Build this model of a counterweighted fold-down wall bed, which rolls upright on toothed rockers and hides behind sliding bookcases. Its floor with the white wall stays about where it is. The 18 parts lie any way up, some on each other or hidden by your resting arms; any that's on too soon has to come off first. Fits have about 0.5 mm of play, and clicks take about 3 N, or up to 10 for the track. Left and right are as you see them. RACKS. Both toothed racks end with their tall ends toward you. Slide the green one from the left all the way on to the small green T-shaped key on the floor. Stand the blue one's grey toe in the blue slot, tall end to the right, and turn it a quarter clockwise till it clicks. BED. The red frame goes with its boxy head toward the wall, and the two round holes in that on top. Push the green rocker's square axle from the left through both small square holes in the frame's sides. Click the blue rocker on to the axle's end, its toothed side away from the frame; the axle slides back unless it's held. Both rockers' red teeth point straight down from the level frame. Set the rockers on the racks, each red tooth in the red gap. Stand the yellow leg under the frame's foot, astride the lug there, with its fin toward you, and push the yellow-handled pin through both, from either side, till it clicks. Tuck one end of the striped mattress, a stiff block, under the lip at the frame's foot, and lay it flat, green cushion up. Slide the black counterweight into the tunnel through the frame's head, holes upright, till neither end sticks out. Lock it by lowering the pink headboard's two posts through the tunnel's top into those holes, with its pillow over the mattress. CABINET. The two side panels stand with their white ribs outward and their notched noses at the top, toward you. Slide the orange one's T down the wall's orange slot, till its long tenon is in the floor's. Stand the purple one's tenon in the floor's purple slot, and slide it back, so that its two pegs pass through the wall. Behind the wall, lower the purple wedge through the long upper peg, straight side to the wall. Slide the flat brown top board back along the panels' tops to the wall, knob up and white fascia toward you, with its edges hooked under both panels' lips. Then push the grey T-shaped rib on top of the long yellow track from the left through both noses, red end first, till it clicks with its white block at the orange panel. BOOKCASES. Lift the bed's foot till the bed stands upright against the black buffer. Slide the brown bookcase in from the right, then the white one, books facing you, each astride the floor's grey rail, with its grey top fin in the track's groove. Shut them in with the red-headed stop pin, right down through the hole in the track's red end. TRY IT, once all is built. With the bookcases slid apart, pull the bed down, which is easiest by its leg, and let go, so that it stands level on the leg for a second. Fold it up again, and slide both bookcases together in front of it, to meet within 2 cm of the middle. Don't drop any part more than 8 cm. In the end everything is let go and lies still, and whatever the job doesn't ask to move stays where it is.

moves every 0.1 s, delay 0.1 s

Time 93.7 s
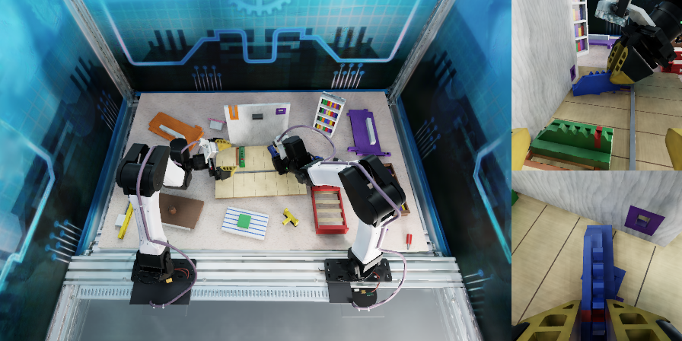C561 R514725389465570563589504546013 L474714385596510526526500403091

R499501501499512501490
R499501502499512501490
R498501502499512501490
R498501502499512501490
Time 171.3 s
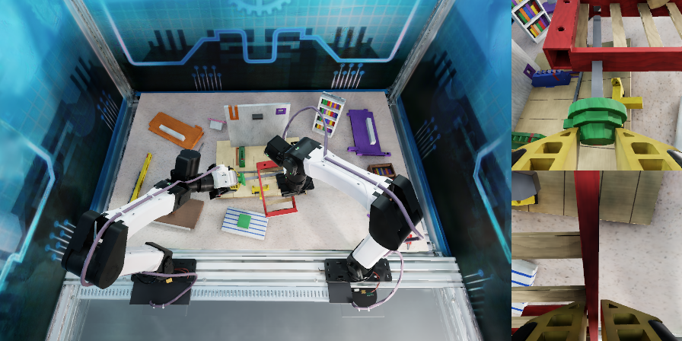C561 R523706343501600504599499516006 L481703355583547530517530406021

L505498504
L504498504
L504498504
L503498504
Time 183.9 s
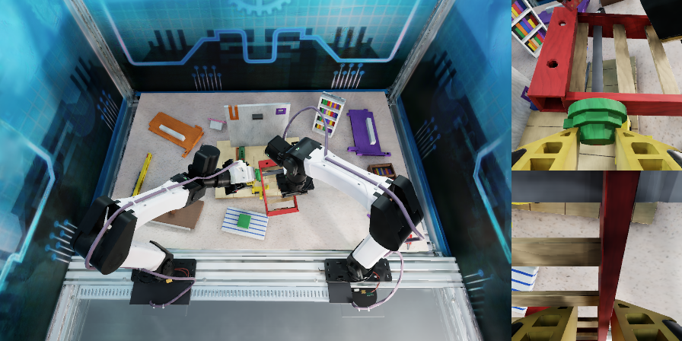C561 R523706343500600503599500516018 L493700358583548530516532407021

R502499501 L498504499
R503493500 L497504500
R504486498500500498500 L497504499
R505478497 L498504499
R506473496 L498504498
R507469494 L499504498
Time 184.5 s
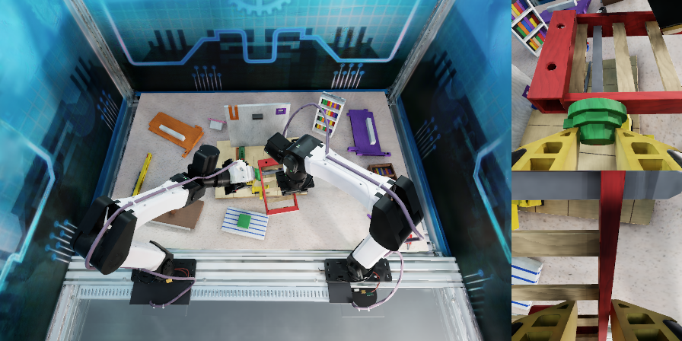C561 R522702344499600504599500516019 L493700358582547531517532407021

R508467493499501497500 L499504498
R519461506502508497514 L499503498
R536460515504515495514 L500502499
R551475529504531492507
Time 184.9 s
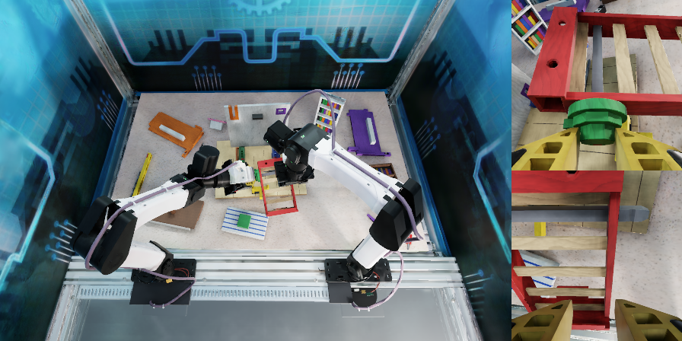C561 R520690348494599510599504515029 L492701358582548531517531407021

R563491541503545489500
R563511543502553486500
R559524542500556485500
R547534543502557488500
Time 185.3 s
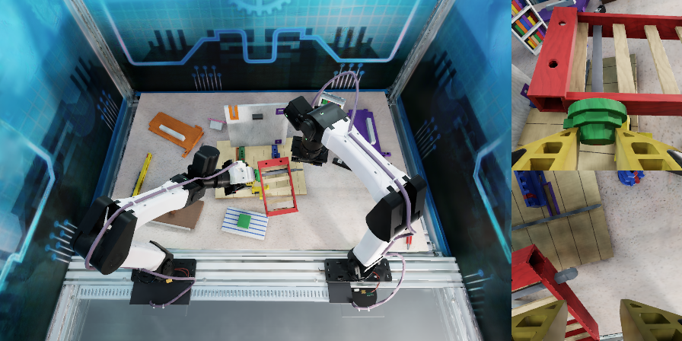C561 R534687363503599516597502474032 L492701358582548531517532407021

R538538549505557491500
R530541551508554494500
R525542553511551496500
R521533540510540496500
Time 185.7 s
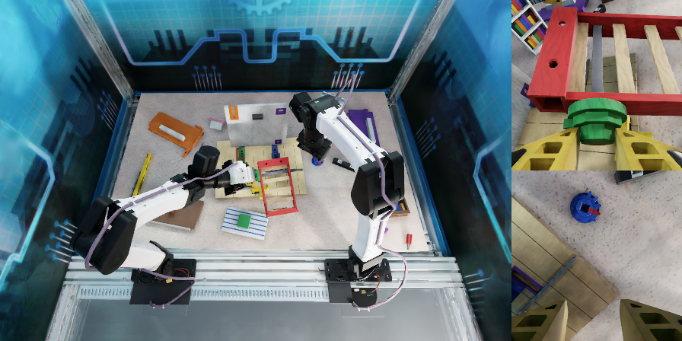C561 R543701378515598510570496429032 L492701358582548531517532407021

R519524529508530496500
R515510515506519496500
R514502508504512495500
R513499502502507495500
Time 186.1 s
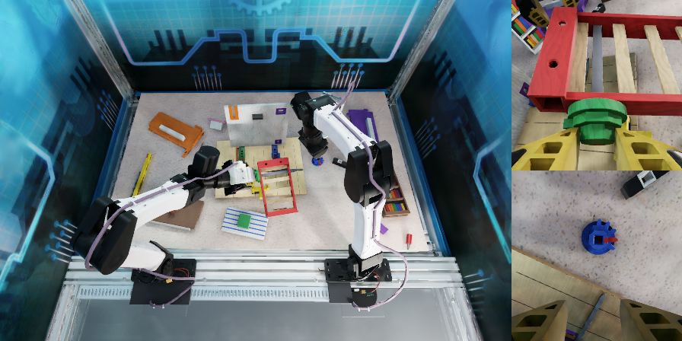C561 R545709387517598511549502413032 L492701358582549531516531407021

R514500500501505494500
R514501499500504494500
R515501498500504494500
R513501497499503494500
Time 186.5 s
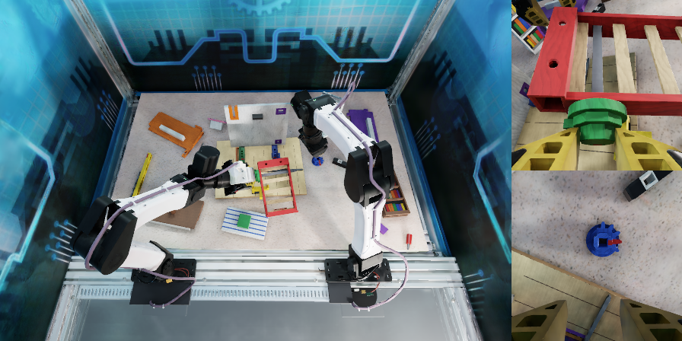C561 R545709388518598513546504411032 L492701358582549531516531407021

R510502496499502496500
R506502495498501497500
R504503494497501498500
R502503494497500499500
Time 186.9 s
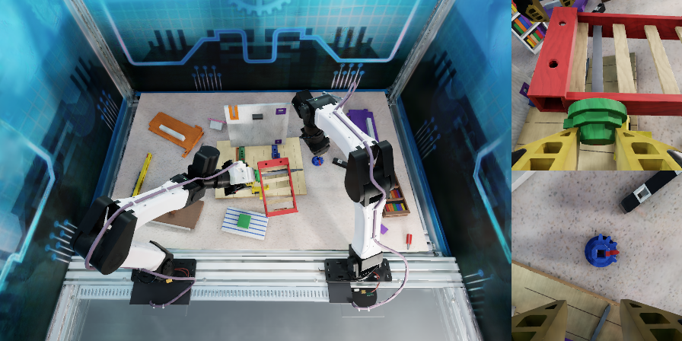C561 R547708389521597514544504410032 L492701358582549531516531407021

R502503494497500499500
R502503494497500499500
R501503494
R501503496
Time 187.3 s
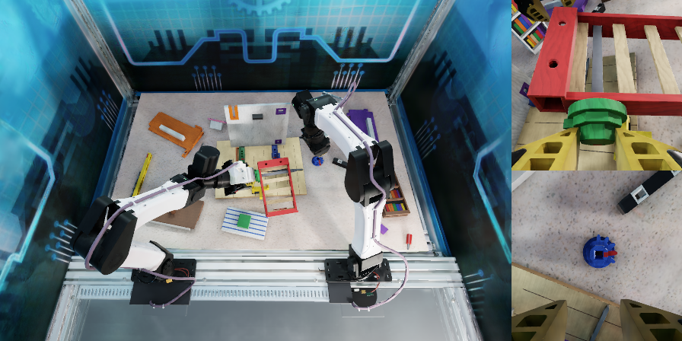C561 R548708388522597514544503410032 L492701358582549531516531407021

R500502497
R500502499
hold
hold
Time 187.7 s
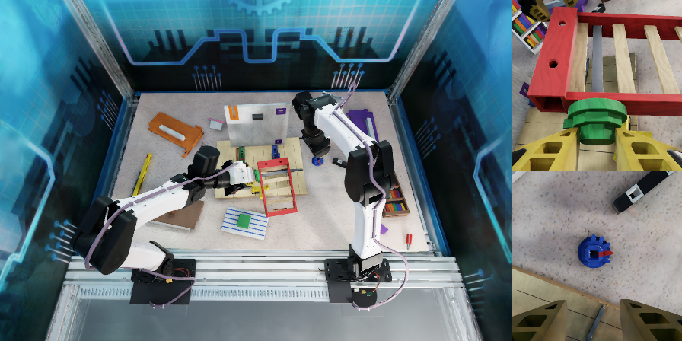C561 R548709387523597512544501410032 L492701358582549531516531407021

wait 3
R501512504501499501500
R503524508502499501500
R505533512503499502500
R504532518506499503500
R501527521507498503500
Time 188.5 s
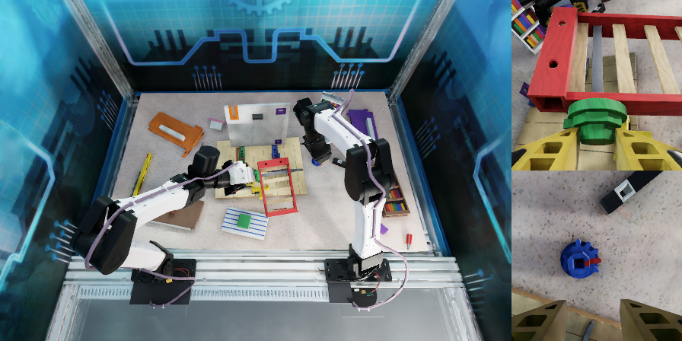C561 R551717385524597507542496409032 L492701358582549531516531407021

R498519521508497503500
R497515520507497503500
R497512517506497503500
R498510515505497502500
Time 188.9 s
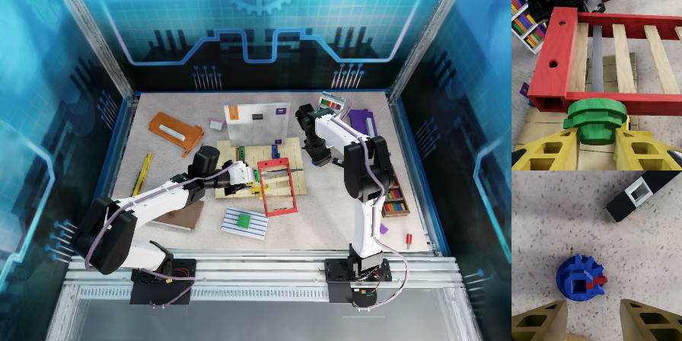C561 R552725387524597508542497409032 L492701358582549531516531407021

R498509513505497502500
R498507512505497502500
R498507512504497502500
R499507512504497502500
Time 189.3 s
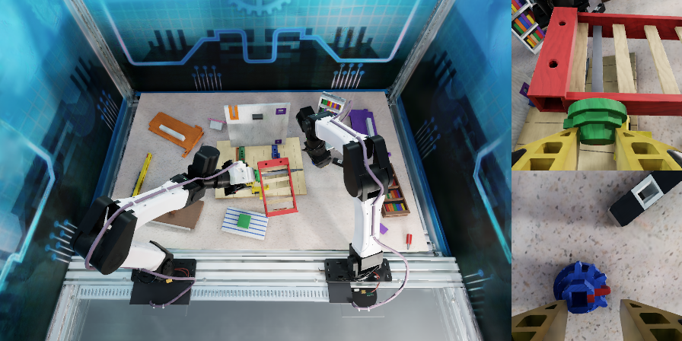C561 R553728387524597509542498409032 L492701358582549531516531407021

R499508511503498502500
R499508510503498502500
R499508510503498502500
R499508510503498502500
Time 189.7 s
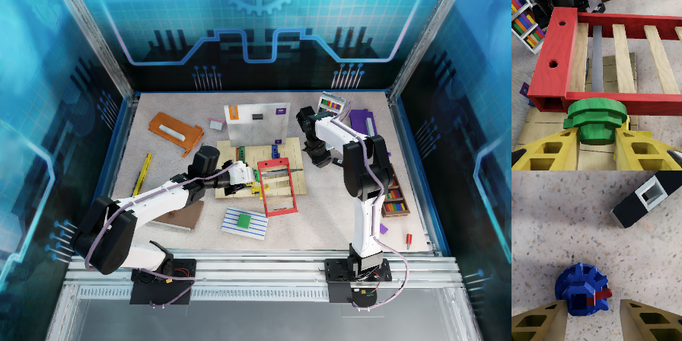C561 R553728388524597509542498409032 L492701358582549531516531407021

R499508509503498502500
R499508509503498501500
R500508508502498501500
R500508508502498501500
R500508508502499501500
R500508508
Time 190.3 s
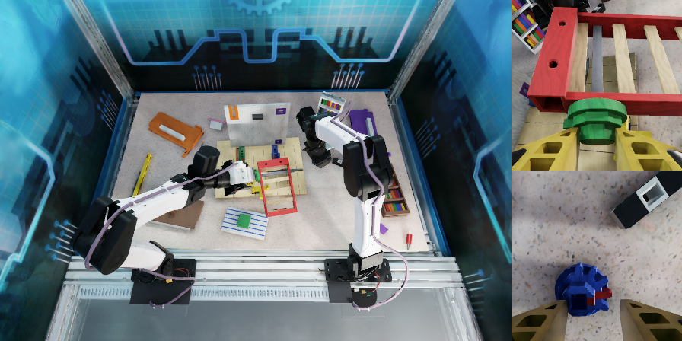C561 R553728388524597509543498410032 L492701358582549531516531407021

R499508508
R499508508
R500508508
R499508508
R499508508
R498500504
R496492500500499500500
R494482498
R492472497500500500500
R489464498
R488459501503500501500
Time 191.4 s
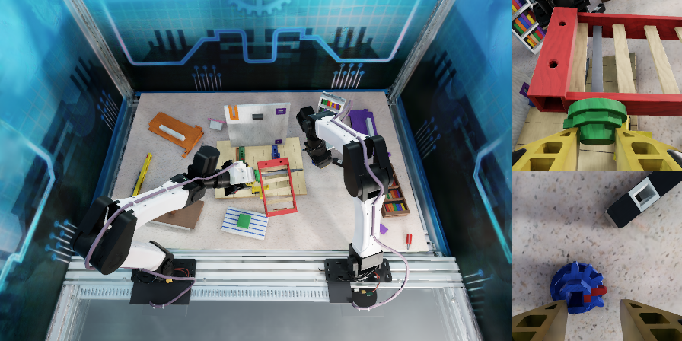C561 R553726387524597507543496410032 L492701358582549531516531407021

R489466501503499501500
R491473499503499501500
R493476500503500501500
R493477502504500501500
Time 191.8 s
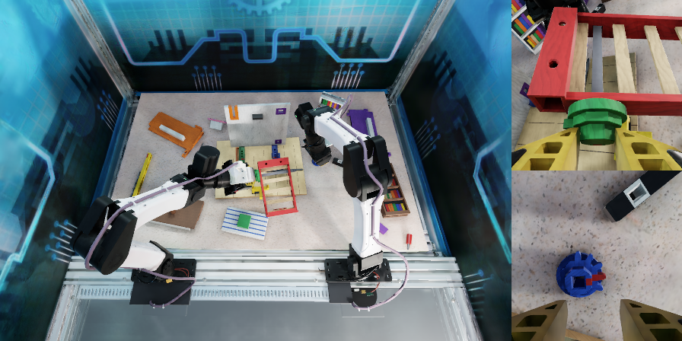C561 R552723386525597506543494410032 L492701358582549531516532407021

R493477504505500502500
R492477504505499502500
R493479504505499502500
R496483503504500501500
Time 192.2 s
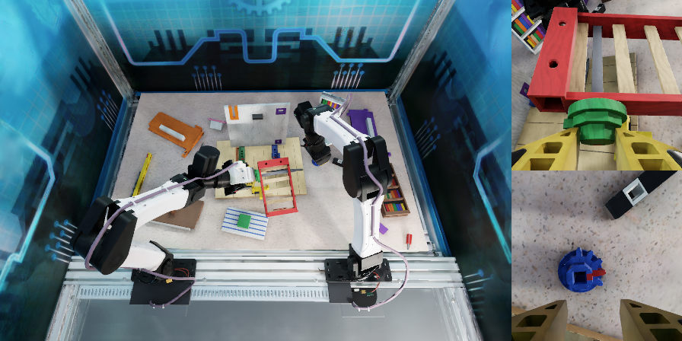C561 R551721387525597507543495410032 L492701358582549531516532407021

R498489502503500501500
R500496501
hold
R501502499
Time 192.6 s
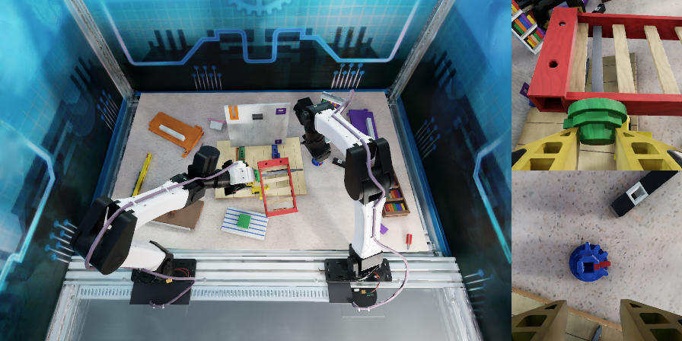C561 R550717387523597510543499410032 L492701358582549531516532407021

R501502499
R501502500
R501502500
R501502500
R501502499
R501502499
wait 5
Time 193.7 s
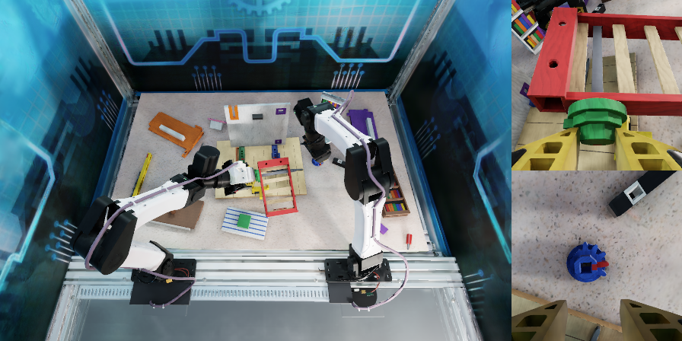C561 R550717387524597509543498410032 L492701358582549531516532407021

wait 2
R499499502497489501500
R499497502493478502500
R496495502490465504500
R494493501488457506500
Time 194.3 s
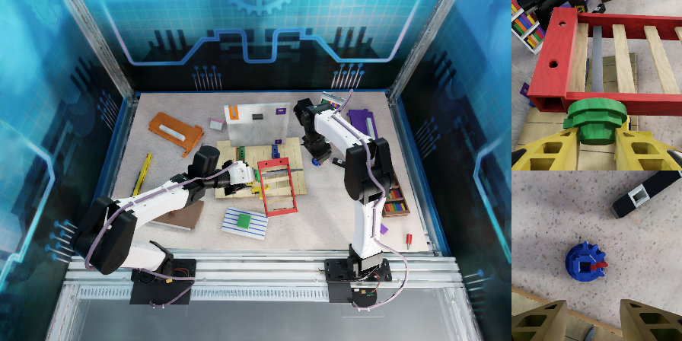C561 R550717387523597509553495415032 L492701358582549531516532407021

R492490502487453507500
R491489501487451508500
R492489500488452508500
R493492498489454507500
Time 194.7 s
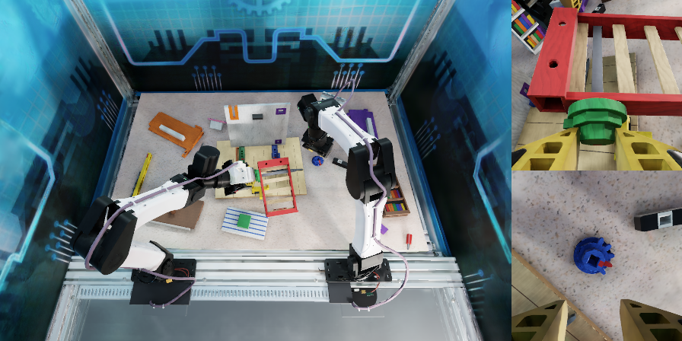C561 R549715388516598508583491445032 L492701358582549531516532407021

R496493498489455507500
R498492500490456507500
R500491503492456507500
R502494503492457507500
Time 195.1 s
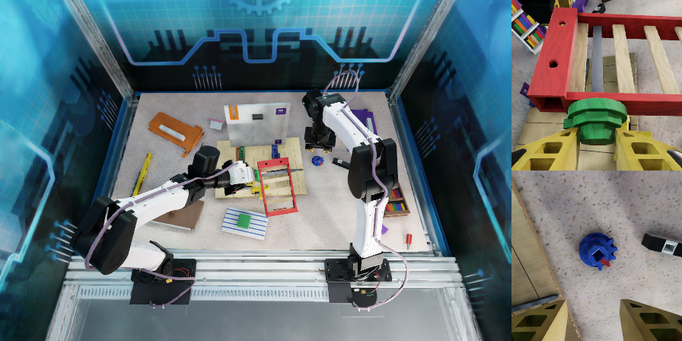C561 R550711388509599506598492484032 L492701358582549531516532407021

R503496502492458506500
R503497503493459506500
R502500503494464506500
R501502502494469506500
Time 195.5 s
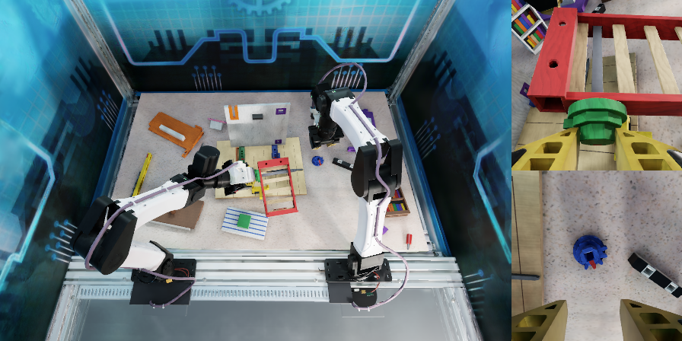C561 R553708390505600506597494522032 L492701358582549531516532407021

R498505501494478505500
R495506501495486505500
R493508501495492505500
R493509500495496505500
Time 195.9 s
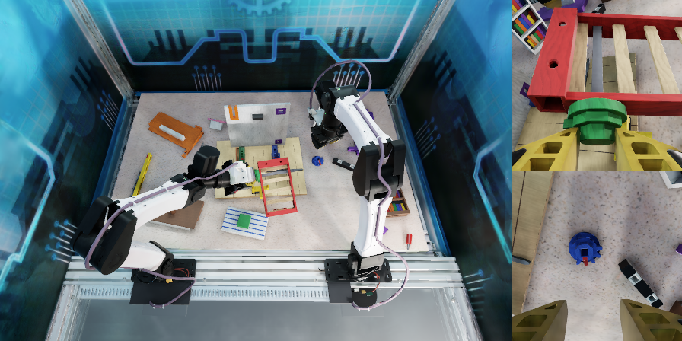C561 R554706390503600505591495541032 L492701358582549531516532407021

R494509501495497504500
R494509501495498504500
R495509501496499503500
R497507499497500502500
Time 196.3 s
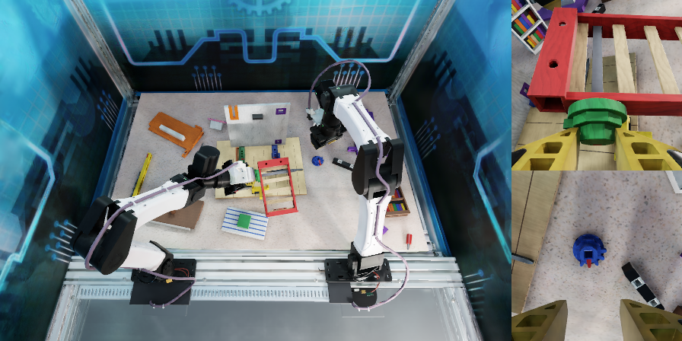C561 R553707390501600503590498543032 L492701358582549531516532407021

R499503499
hold
hold
hold
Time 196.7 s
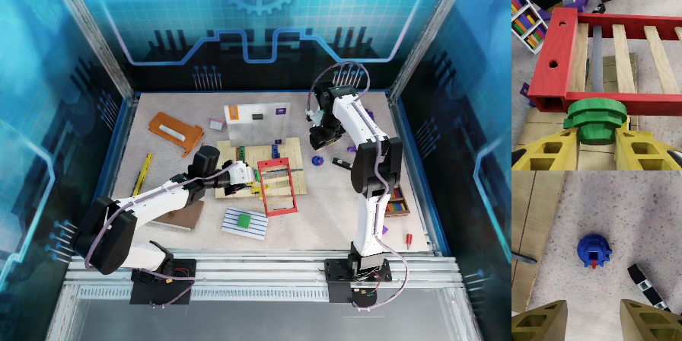C561 R553708390499600501590500544032 L492701358582549531516532407021

hold
R499512503501499500500
R497524505502498501500
R497536505
R497542505
R496538507503498500500
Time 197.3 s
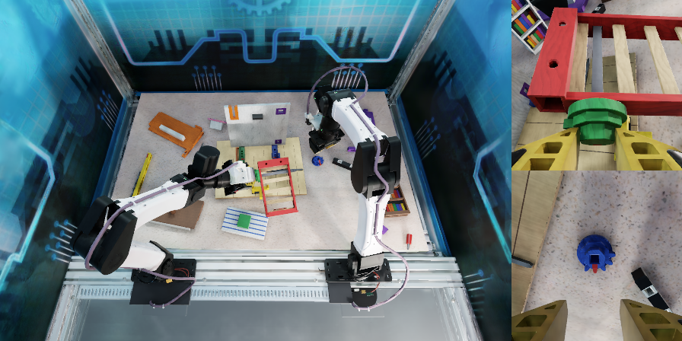C561 R553714389499600499590501544032 L492701358582549531516532407021

R496530510504498501500
R496525509504499501500
R497522507504499501500
R497521504
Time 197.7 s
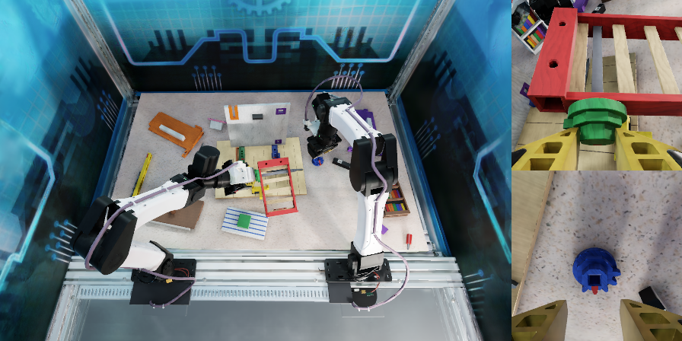C561 R552722390499600499589501545032 L492701358582549531516532407021

R498519503
R498517503
R498516503501500500500
R498516501
